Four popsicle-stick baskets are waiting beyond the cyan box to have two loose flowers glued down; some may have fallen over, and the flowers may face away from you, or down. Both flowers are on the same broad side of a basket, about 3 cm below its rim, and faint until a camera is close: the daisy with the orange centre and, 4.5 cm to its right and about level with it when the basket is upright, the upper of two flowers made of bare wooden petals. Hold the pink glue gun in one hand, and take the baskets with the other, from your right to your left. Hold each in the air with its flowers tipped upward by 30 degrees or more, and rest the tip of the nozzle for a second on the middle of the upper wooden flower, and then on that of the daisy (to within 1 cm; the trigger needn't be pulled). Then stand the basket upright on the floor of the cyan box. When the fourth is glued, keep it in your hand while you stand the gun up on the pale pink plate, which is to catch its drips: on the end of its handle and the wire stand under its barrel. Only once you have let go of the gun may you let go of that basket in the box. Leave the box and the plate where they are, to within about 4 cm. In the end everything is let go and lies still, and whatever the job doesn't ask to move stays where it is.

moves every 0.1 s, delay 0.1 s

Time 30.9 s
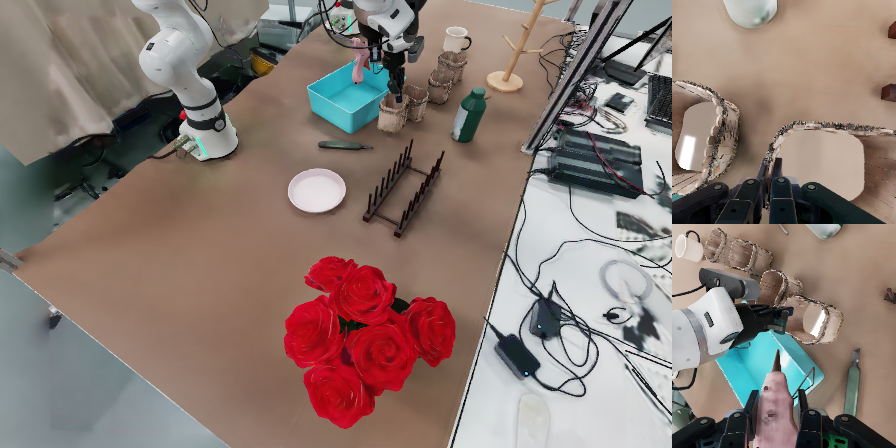C554 R526607468512582556500556417034e408525471 L556664504526595481458494410006e531572631

L506489508494518501494
L506489508493517500494
L506489508492517500494
L505488508492517500494
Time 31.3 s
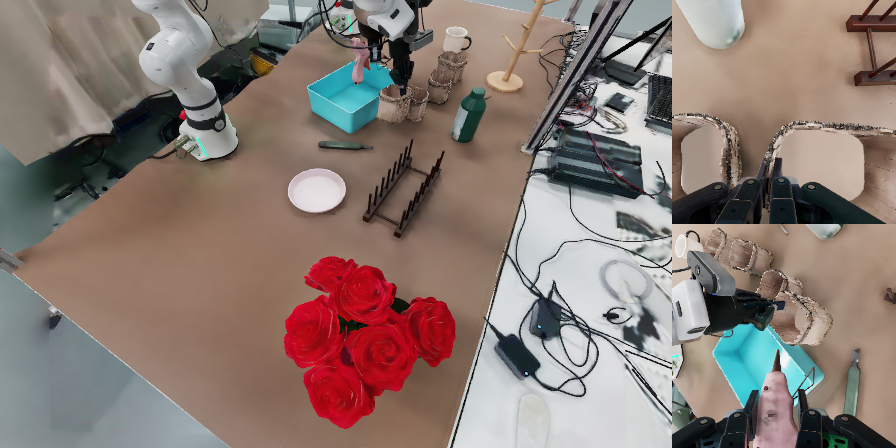C554 R526607468512582556500556417034e408525471 L559659506518593467436485425006e537560639

L507488508492517499494
L506488508492517498494
R503501502500497500490 L505489508492517498494
R505502505499495500490 L505488508492516498494
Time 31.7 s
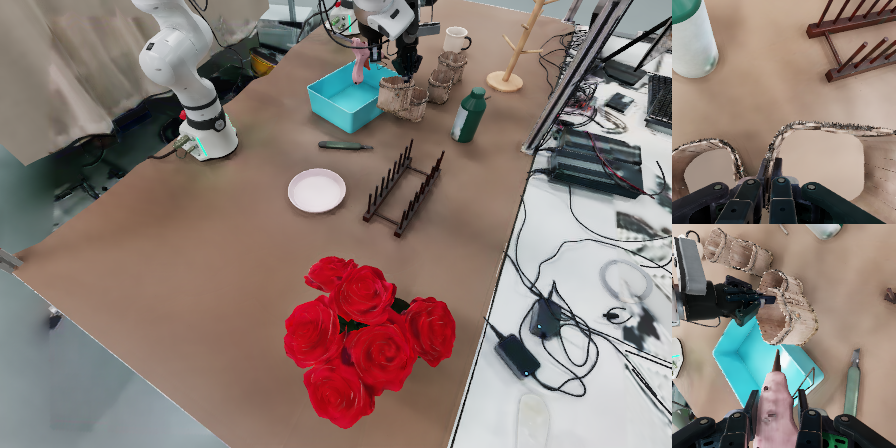C554 R526607468512582556500556417034e409525470 L562654508510587452419479446006e544553646

R511505510498490500490 L506488508491516498494
R514508514498487500490 L505488508491516497494
R518509517498484501490 L505489508490516496494
R520510516499482500490 L505488508490515496494
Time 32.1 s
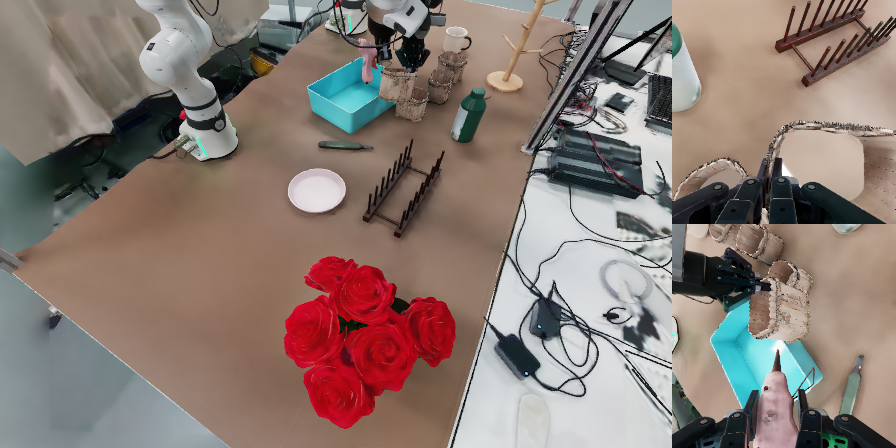C554 R530610473503584555514554417034e416527470 L565649511501580440407478469006e553551653

R520508517499482500490 L505489508490515496494
R519508517499483500490 L506489507490515495494
R518508517500482501490 L506488506489514494494
R519508517501482501490 L504489507488514494494
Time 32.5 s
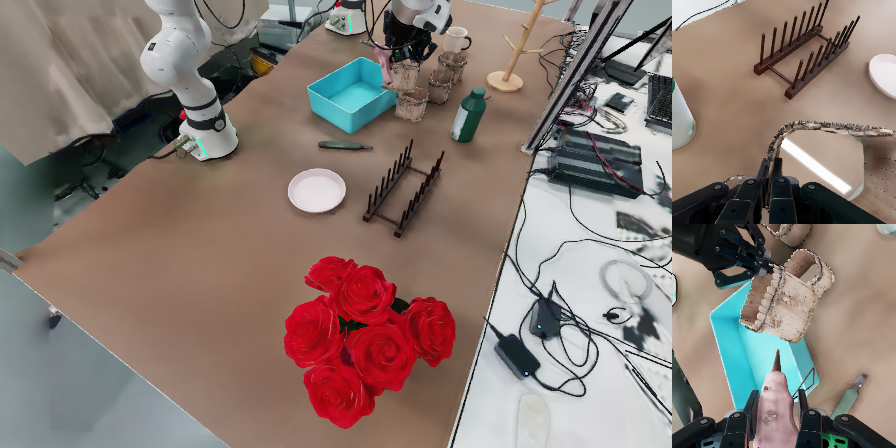C554 R538614481488584553535553423034e431534468 L568644514492570429402483493006e565552660

R520509516501483501490 L504489507488514494494
R518508515501484500490 L505490507489512495494
R512503511501489500490 L503493505493508497494
R509503508500494501490 L499495503495506497494
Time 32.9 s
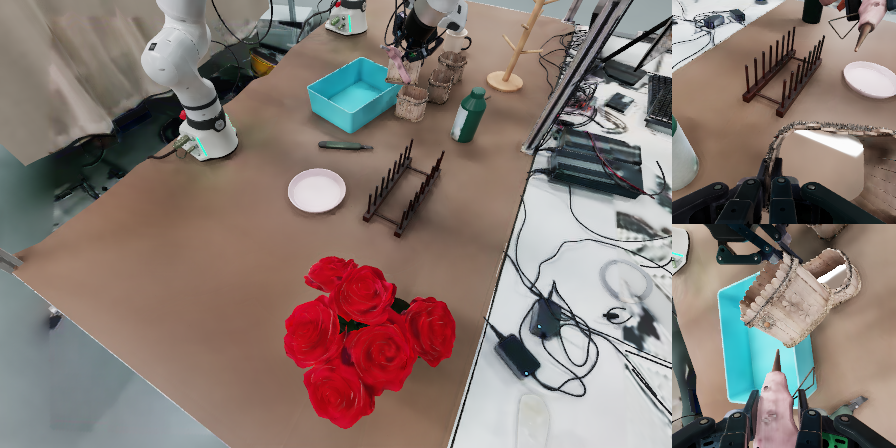C554 R545618488475583550552555435034e446544468 L571639516485559421401492513006e578559667

R507503508501495500490 L498494502495505497494
R507505510501495500490 L501495503495504497494
R506505508500496500490 L502498504496504498494
R504503505500496500490 L500498502497504498494
